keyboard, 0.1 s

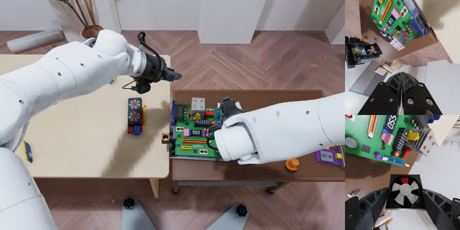R 208 657 405, 19 69 70, -41 -59 70, 64. L 17 579 500, 70 65 28, -60 34 72, 0. Camera 814, 0 86 51, 100 0 0

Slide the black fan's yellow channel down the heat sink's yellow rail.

R> a13 r1 s1 k1 q3 l2 x41
